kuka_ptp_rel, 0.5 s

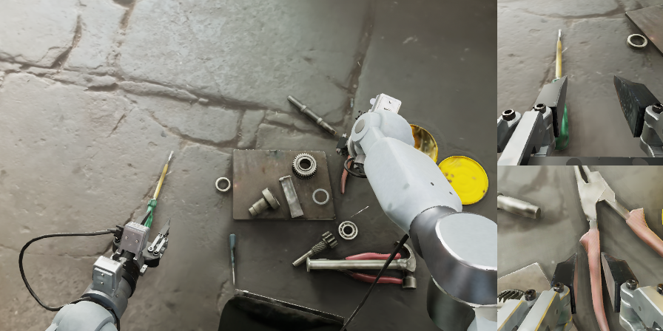R joints -7 88 -69 18 121 -31 20, 637 -102 21, 27 8 -96, -14 -98 -12, 23. L joints 89 -66 -15 -87 -21 -3 -9, 389 250 78, 85 -7 -53, -9 -100 -1, 41. Camera 109 -4 1187, 36 9 -93, 24 -97 0

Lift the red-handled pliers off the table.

R: PTP_REL {A1 -0.33, A2 0.54, A3 -0.22, A4 -1.24, A5 -0.28, A6 0.20, A7 -1.10}
R: GRIP(0.0)
L: PTP_REL {A1 -0.32, A2 2.45, A3 1.71, A4 -5.81, A5 0.95, A6 5.89, A7 1.52}
L: GRIP(41.6)
